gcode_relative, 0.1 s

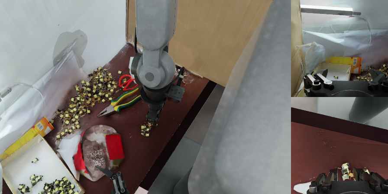R 232 -102 42, -6 1 -100, -11 99 2, 34. L 292 191 218, 94 -15 -31, -16 -99 -2, 89. Camera 122 195 842, 21 -40 -89, -89 -46 0

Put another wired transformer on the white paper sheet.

T1 G91 G1 X-0.7 Y-0.2 Z-6.1 A0.0 B0.0 C0.0 S32.6
